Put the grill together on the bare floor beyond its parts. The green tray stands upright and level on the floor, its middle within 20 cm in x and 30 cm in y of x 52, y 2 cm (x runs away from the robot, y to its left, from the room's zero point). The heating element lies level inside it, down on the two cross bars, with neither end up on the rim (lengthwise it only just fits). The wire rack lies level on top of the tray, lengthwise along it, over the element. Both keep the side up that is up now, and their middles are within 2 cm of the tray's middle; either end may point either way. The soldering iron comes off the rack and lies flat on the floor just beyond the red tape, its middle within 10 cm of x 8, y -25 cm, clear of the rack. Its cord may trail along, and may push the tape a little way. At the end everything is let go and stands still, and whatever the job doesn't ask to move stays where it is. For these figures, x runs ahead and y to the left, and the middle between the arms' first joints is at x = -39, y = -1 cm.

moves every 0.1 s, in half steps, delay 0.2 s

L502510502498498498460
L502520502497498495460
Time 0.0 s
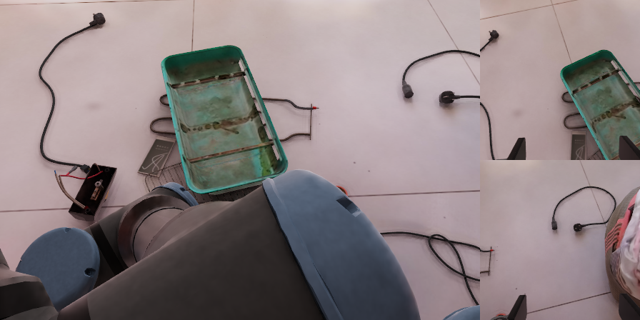C554 R607572357509586550598500482088 L441575390509587548598501480088

L507550505491494488460
L510576506485492481490
L516618509477486470472
L521650512471484462487
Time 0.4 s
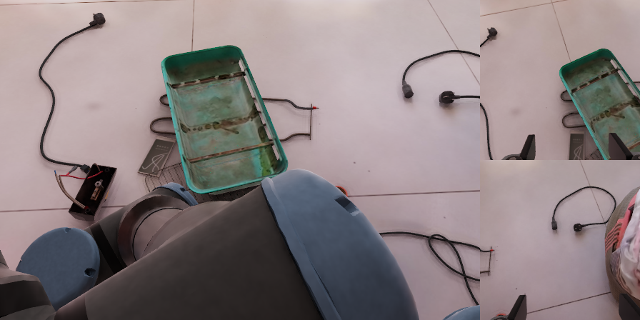C554 R607572357509586550598500482088 L441578390511588546598498481057

L525680513465480455500
L530700514462478449500
L532712515459476446500
L532718515457474444500
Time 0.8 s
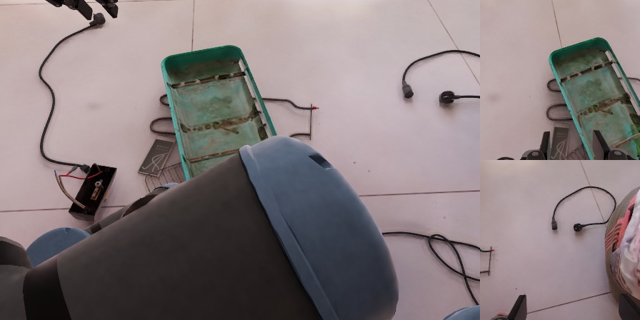C554 R607572357509586550598500482088 L443593391520590538598483488044

L532716513457474444500
L532712513459476446500
L529688512462478451500
L527666510467480456500
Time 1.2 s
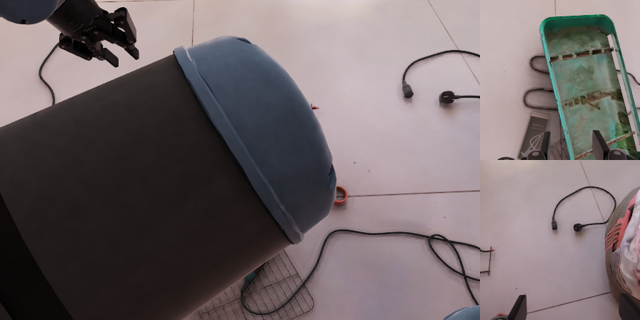C554 R607572357509586550598500482088 L447619394538589525592460503044

L520628508474484467500
L515596505480488476500
L511562502488492484500
L506536501494496491500
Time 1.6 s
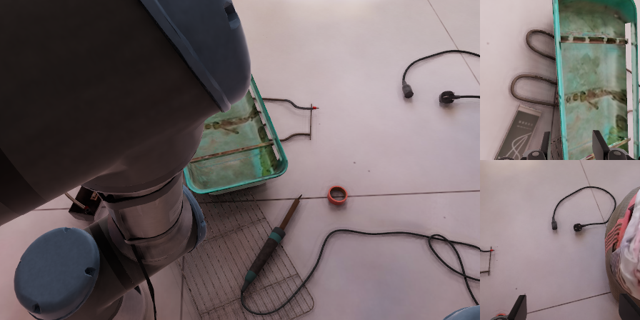C554 R607572357509586550598500482088 L450639395552584517582446516044

L502520502497498495500
L500510500
L500506500
hold
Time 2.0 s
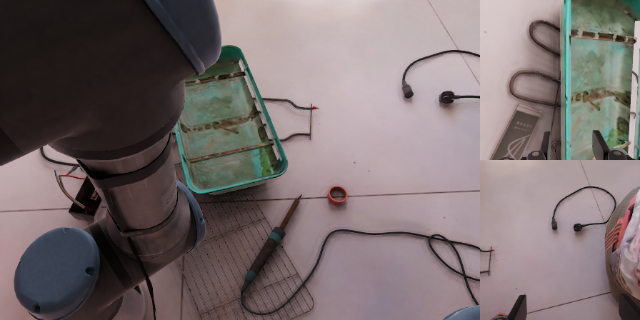C554 R607572357509586550598500482088 L451645395556582515579442521044

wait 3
L507510503
L513518503
L530544507
L545566510
L556582512
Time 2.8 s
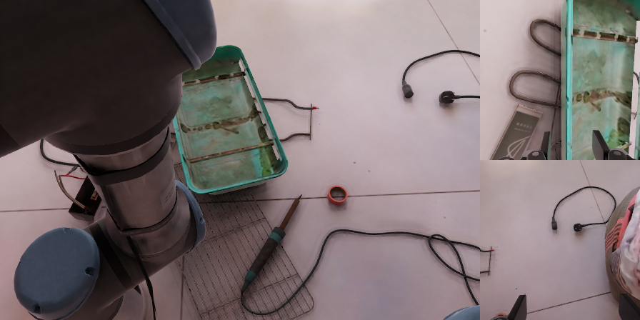C554 R607572357509586550598500482088 L452647395556581515579442521044

L562588512
L562590512
L562588512
L554574510
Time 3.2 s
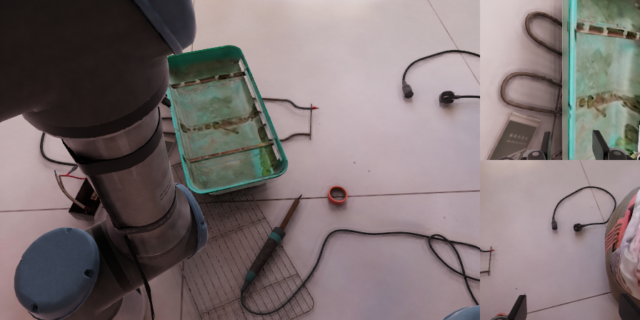C554 R607572357509586550598500482088 L458657397556581515579442521044

L545562510
L530542507500500500460
L519526504500500500460
L511514502500500500460
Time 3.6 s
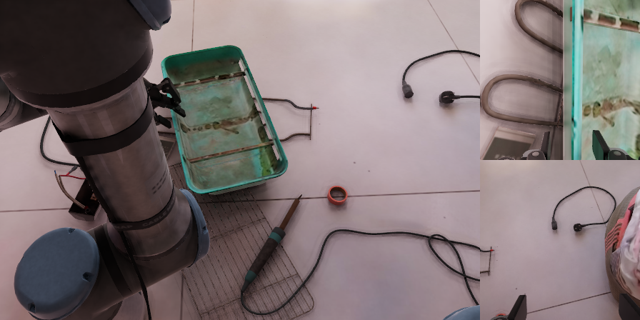C554 R607572357509586550598500482088 L464665398556581515579442521044

L506506501
L504504499500500500472
L502502500500500500488
L502502500498500500491
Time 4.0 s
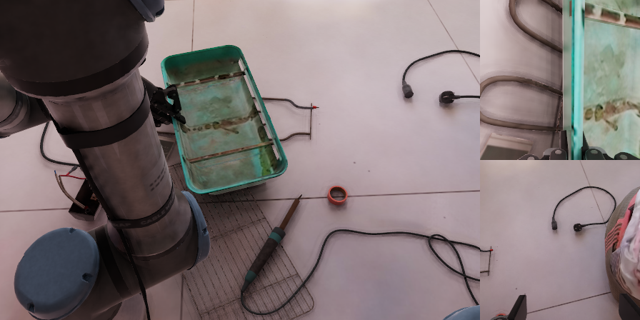C554 R607572357509586550598500482088 L465667399556581515579442520009

L502502498498500500491
L500502498498500500491
hold
hold
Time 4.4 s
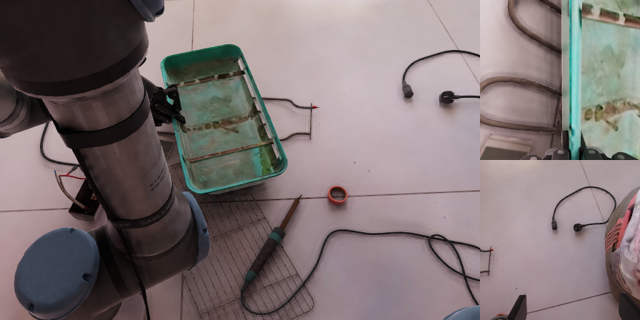C554 R607572357509586550598500482088 L466667399556581515579442521009

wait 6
L500490498
L500478498
L502444500
L503412503500498500491
L526396525502484500491
L548390547502470500491
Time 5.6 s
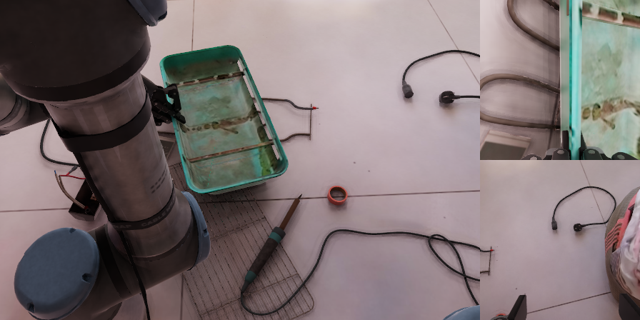C554 R607572357509586550598500482088 L466665398556582514579442521009

L588416578502448500491
L619442606502432500491
L642466628502418500491
L657484639502410500491
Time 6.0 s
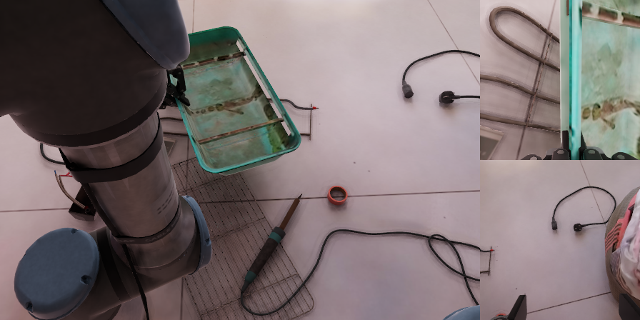C554 R607572357509586550598500482088 L471654403554582520576442530009

L666492645502404498491
L674496651503400497491
L681496656503396497491
L686496659505394497491
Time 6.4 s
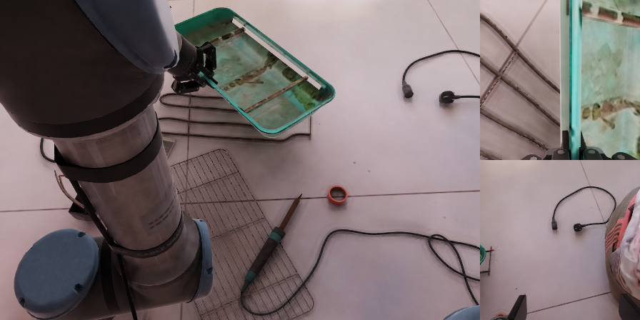C554 R607572357509586550598500482088 L486652418543583536563444553009

L675510649505400497491
L662524635506410499491
L626552603506430499491
L593576573506450499491
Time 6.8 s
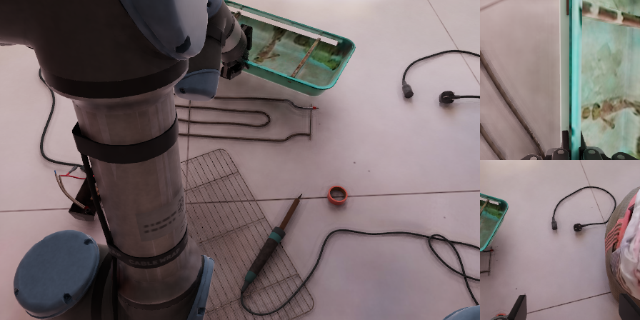C554 R607572357509586550598500482088 L509653437522583551533444576009

L558578546504470499491
L533574527504482499491
L516560517502492500491
L509548510
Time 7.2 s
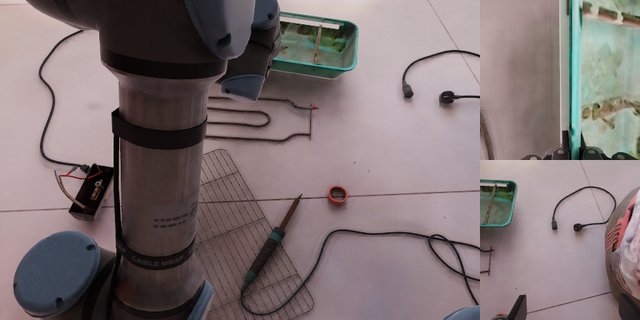C554 R607572357509586550598500482088 L519662446512582556517443580009

L504530507
L503516505
L501508504502498500535
L500504502500500500535
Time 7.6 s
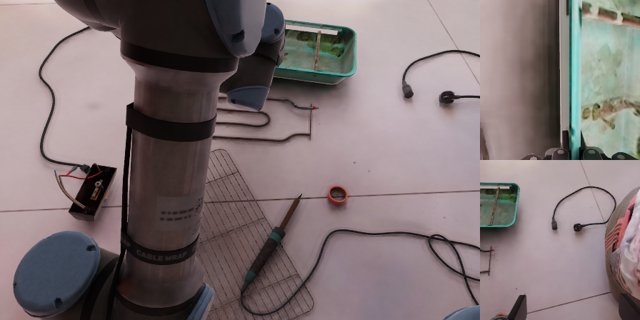C554 R607572357509586550598500482088 L520668446511582557516442580009

L500500502500500500535
L500500502500500500535
L500500502500500500522
L500500502500500500507
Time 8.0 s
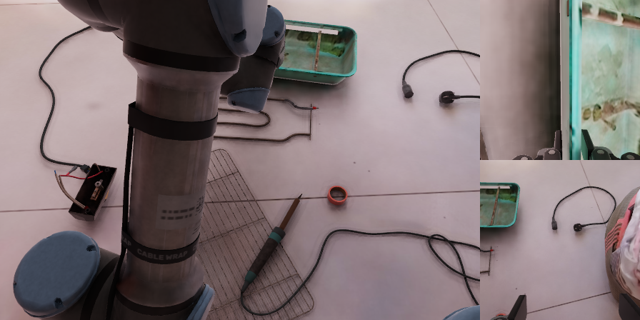C554 R607572357509586550598500482088 L520668447511582557516442580029

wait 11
L498490492
L497480486
L492452465
L488424447
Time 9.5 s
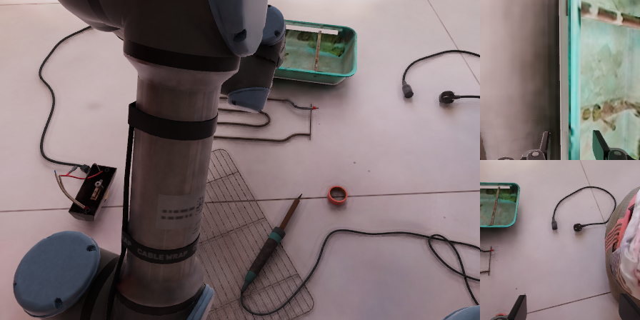C554 R607572357509586550598500482088 L520668447511582557516442580044

L468412413480496502524
L447408383460492505524
L421430360434488509524
L403450346414484511524
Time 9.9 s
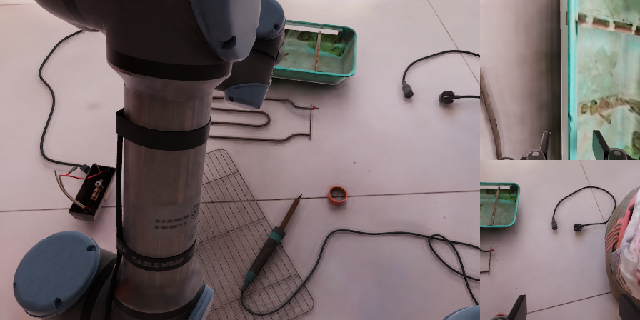C554 R607572357509586550598500482088 L518660439510584553516446582044

L401468352410484512509
L408476365414484511500
L427482394432488509500
L445484420448490508500
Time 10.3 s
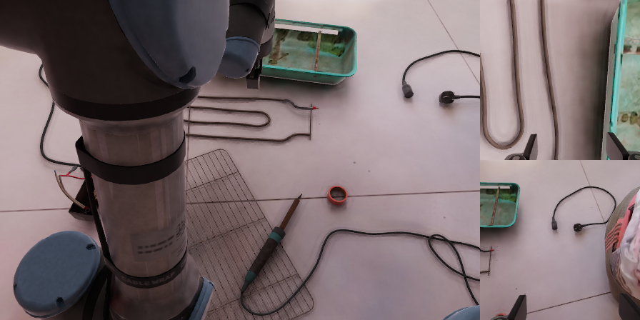C554 R607572357509586550598500482088 L508655424504596527513473595068

L464488449466494504500
L479490470480496502500
L489494486490498500500
L494494493
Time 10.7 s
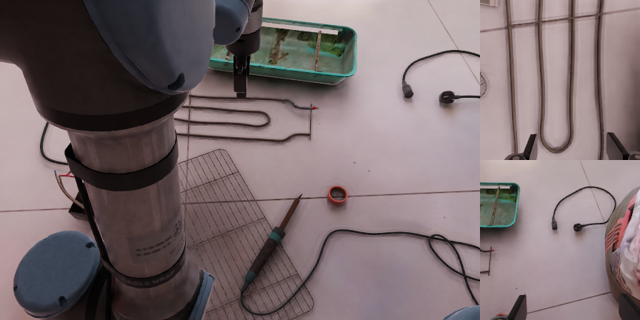C554 R607572357509586550598500482088 L501654413500600502509498600068

L498496498
L500496500
hold
L500496502
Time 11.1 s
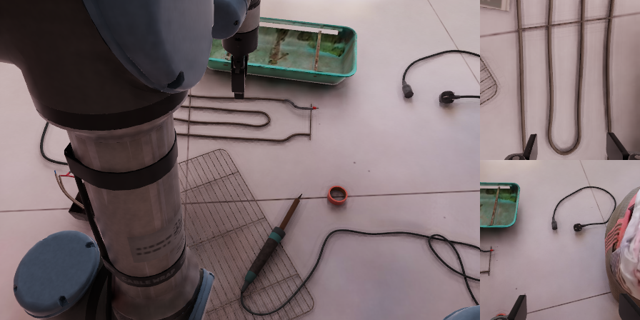C554 R607572357509586550598500482088 L500654412500600499509501600068

L494504501
L488512503
L472534502
L457556502
L445582500
L438600500
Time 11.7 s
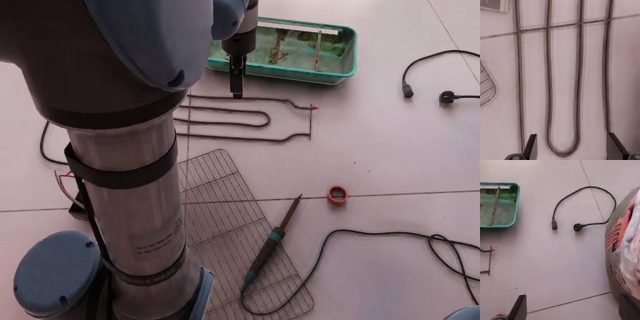C554 R607572357509586550598500482088 L499655413500600500509500600068

L449606499
L459608499
L475592498
L485578497
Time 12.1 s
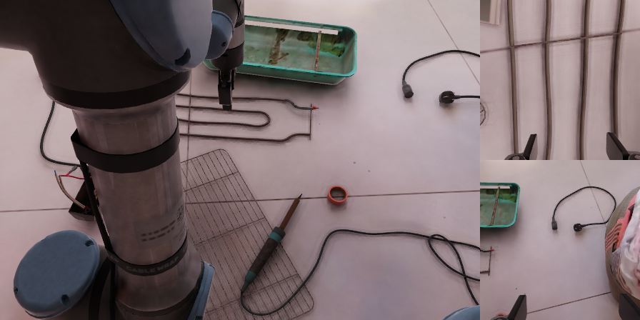C554 R607572357509586550598500482088 L492667413500600500509500600068

L491562498
L495550497
L497536497
L500524498
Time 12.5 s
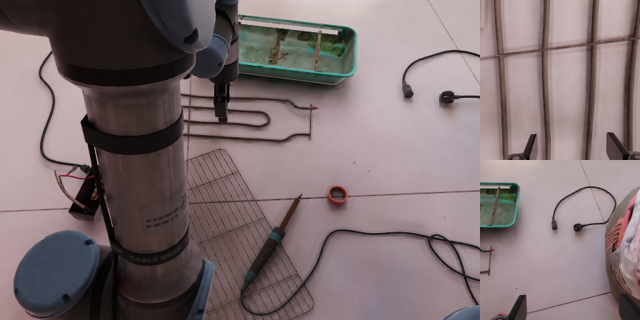C554 R607572357509586550598500482088 L490675413500600500509500600068

L500514498500500502485
L500508498500500502485
L500506498500500502485
L499504496
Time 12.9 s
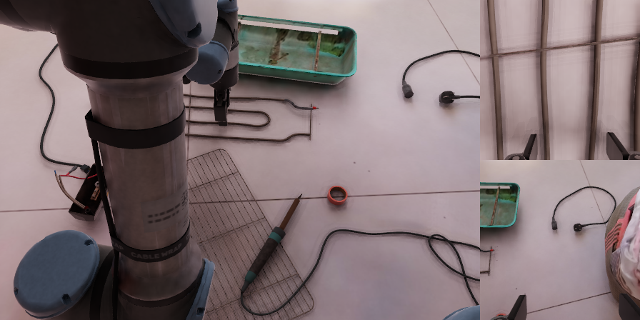C554 R607572357509586550598500482088 L490677413500600500509500600068

L499504496
L499504496
L499504496
L500504498
